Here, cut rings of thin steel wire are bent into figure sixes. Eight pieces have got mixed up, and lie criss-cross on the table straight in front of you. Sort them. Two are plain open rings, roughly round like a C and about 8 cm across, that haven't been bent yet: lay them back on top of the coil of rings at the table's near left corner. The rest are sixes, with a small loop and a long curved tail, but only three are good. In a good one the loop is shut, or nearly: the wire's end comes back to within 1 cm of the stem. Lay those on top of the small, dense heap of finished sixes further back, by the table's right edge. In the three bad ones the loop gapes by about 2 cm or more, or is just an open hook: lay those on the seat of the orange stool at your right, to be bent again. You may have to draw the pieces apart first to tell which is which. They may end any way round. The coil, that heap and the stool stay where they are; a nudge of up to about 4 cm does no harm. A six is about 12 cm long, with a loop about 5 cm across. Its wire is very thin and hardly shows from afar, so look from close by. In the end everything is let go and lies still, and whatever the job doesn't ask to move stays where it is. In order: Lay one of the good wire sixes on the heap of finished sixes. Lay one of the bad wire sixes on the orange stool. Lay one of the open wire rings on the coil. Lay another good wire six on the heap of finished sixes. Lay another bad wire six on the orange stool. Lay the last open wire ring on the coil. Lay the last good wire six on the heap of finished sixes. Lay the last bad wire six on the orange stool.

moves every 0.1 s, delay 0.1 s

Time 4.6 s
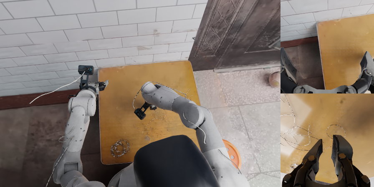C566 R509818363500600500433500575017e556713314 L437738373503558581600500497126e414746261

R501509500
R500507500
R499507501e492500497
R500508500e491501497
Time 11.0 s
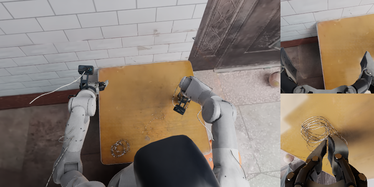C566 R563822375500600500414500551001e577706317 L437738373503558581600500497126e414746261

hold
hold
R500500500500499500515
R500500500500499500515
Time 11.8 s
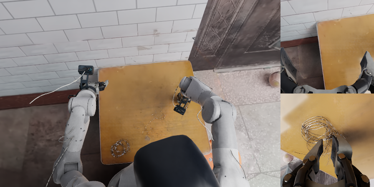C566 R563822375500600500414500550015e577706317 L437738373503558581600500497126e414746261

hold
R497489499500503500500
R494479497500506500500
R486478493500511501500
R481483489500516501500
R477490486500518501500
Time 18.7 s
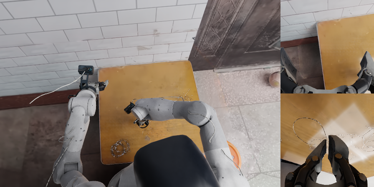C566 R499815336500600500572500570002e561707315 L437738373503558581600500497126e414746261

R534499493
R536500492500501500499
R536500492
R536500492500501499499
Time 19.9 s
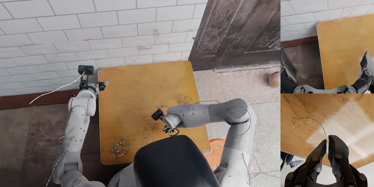C566 R540815325501600501574499567002e598700313 L437738373503558581600500497126e414746261

R536500492e535500486
R536500490500502500499
R535500490
R535500490
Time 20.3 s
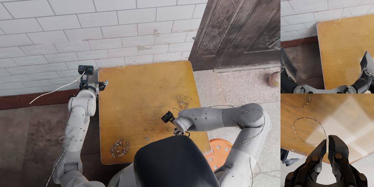C566 R554815321501600502575498566002e611699307 L437738373503558581600500497126e414746261

R536500491
R536500491500501500499
R536500491
R535500491500502499499e530502473
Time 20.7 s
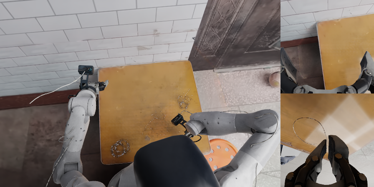C566 R569815318501600502575498566002e622697298 L437738373503558581600500497126e414746261

R536500491e530504470
R534500490
R535500491
R535500491
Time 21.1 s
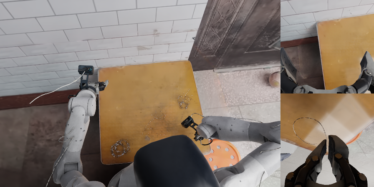C566 R583815314502600502576497565002e633698286 L437738373503558581600500497126e414746261

R535500491500502500499
R535499491e526518450
R534499491e526536436
R532500492500503501499
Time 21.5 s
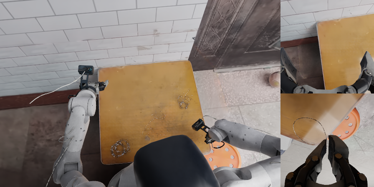C566 R598815310504600502576496565002e641704268 L437738373503558581600500497126e414746261

R530501494501503501499
R533501495502505502499e497533444
R537502493501503500499e498507465
R537504492
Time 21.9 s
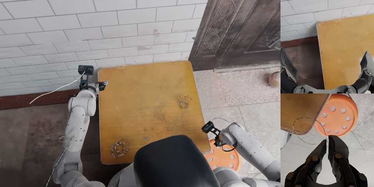C566 R611815306503600503577496563002e643723241 L437738373503558581600500497126e414746261

R535508491500502500499
R535510492
R534514492500502500499e500494490
R532517492500503499499e502491496
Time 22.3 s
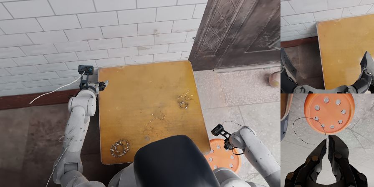C566 R625818303503600504578496562002e642724231 L437738373503558581600500497126e414746261

R530522491
R527525492
R522529492
R518532493499501499499
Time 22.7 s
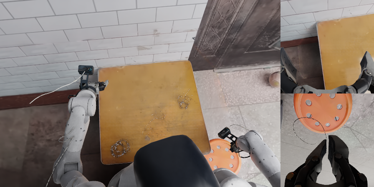C566 R636827300504600504579495560002e643722232 L437738373503558581600500497126e414746261

R513534494
R510535495499501499499
R506536497e503493541
R504536497499501499499e498509526
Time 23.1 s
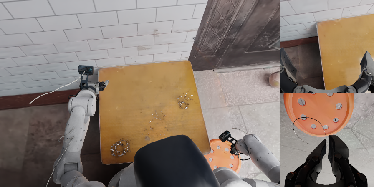C566 R640841299504600504581494559002e643723240 L437738373503558581600500497126e414746261

R506535497
R499537499
R497537502501502501499
R499536503
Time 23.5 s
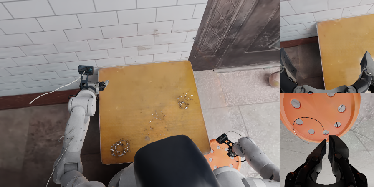C566 R641856298506600504581493559002e640734243 L437738373503558581600500497126e414746261

R499536501
R499536501
R499521501e484522501
R499518501500502500499e485519501
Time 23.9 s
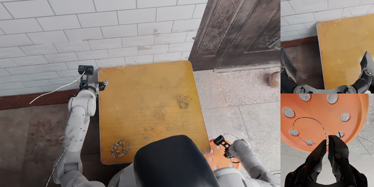C566 R641870298505600504581493558002e632747244 L437738373503558581600500497126e414746261

R501520502
R500518499
R500515500
R500514500
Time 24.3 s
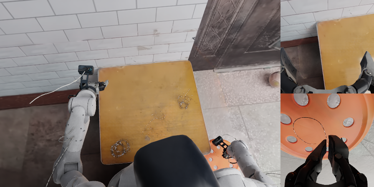C566 R641877298506600504582493557002e627753246 L437738373503558581600500497126e414746261

R499512499
R500510499
R500508500
R500507500
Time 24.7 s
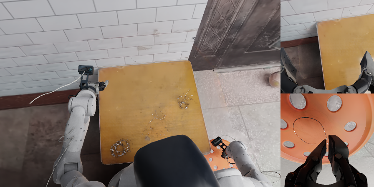C566 R641881298506600504582493557002e623756248 L437738373503558581600500497126e414746261

R500506500
R500506499
R499506499
R499505499
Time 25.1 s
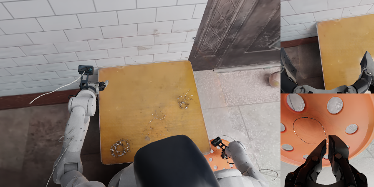C566 R641884298506600504582493557002e622758250 L437738373503558581600500497126e414746261

R499503500
hold
hold
hold
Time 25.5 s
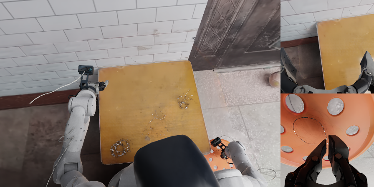C566 R641885298506600504582493557002e621759251 L437738373503558581600500497126e414746261

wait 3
R500506500
R500511500
R500508500500500500515
R501502500500500500515
R501500500500500500510
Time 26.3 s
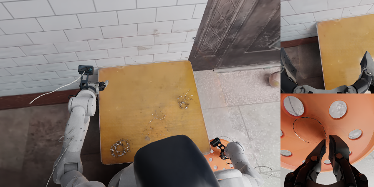C566 R641888298505600504582493557009e618760253 L437738373503558581600500497126e414746261

hold
hold
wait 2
R500484500
R500469500
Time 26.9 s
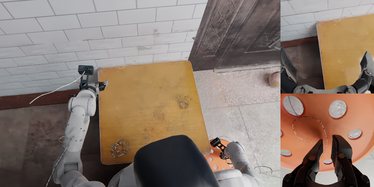C566 R641887298505600504582493557015e620759252 L437738373503558581600500497126e414746261

R498454503500497500500
R495446503500495500500
R494443504501494500500e529464476
R494443502500494501500e525463481
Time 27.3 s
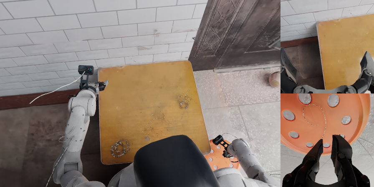C566 R640868299505600504580493560015e631747244 L437738373503558581600500497126e414746261

R494443502500495501500
R496442503500495500500
R491444504499494500500
R488445506499493500500
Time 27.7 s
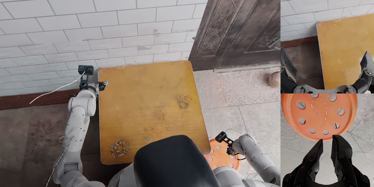C566 R638847300504600504577495564015e640732239 L437738373503558581600500497126e414746261

R479449511500493500500e505482491
R473451515500494500500
R469462518501495501500
R469472520501495501500
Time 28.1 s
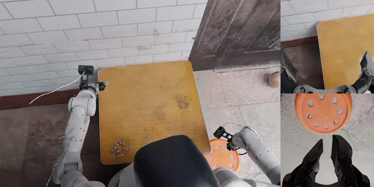C566 R629825305504600502570496571015e643722238 L437738373503558581600500497126e414746261

R470481518500495501500
R471485518500495500500
R471490516500496500500e501475541
R470492517500496500500
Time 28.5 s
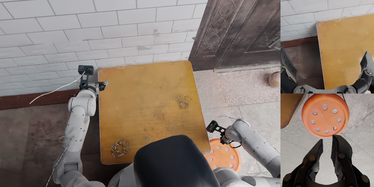C566 R617817313502600503566497575015e644717249 L437738373503558581600500497126e414746261

R470496515499495499500
R470498516499495499500
R471501515499496499500
R471501515499497499500
